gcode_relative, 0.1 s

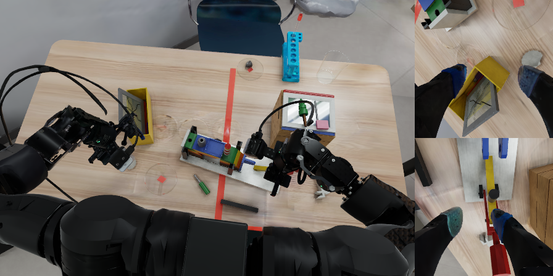R 234 -121 121, 6 7 -100, 96 -26 4, 31. L 252 254 131, 17 -42 -89, -67 62 -42, 58. Camera -6 22 863, 38 5 -92, 13 -99 0

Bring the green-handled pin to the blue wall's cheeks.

T1 G91 G1 X4.3 Y1.1 Z-2.6 A0.2 B-0.6 C-0.5 S32.2
T2 G91 G1 X-2.1 Y-6.7 Z-3.3 A-0.3 B1.0 C4.0 S57.5
